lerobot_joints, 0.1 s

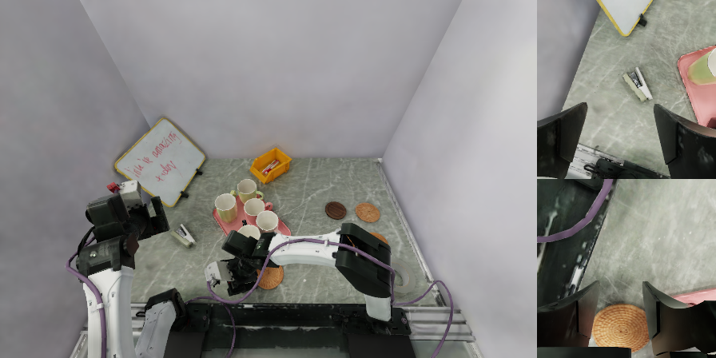R joints 71 112 74 -26 -23 -39, 103 117 45, -22 52 -83, 91 42 3, 56. L joints 22 41 53 -48 2 2, 212 384 241, 77 27 -58, 33 -94 -1, 87. Camera -120 8 816, 66 2 -75, 1 -100 -1
{"right_j1.pos": 71.1, "right_j2.pos": 111.7, "right_j3.pos": 74.5, "right_j4.pos": -26.0, "right_j5.pos": -22.9, "right_j6.pos": -39.3, "right_grip.pos": 65, "left_j1.pos": 21.7, "left_j2.pos": 41.4, "left_j3.pos": 53.5, "left_j4.pos": -48.1, "left_j5.pos": 1.9, "left_j6.pos": 1.9, "left_grip.pos": 100}

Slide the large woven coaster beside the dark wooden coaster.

{"right_j1.pos": 69.6, "right_j2.pos": 112.6, "right_j3.pos": 73.8, "right_j4.pos": -29.6, "right_j5.pos": -22.8, "right_j6.pos": -41.8, "right_grip.pos": 63, "left_j1.pos": 21.8, "left_j2.pos": 41.2, "left_j3.pos": 54.2, "left_j4.pos": -48.9, "left_j5.pos": 1.6, "left_j6.pos": 1.4, "left_grip.pos": 100}
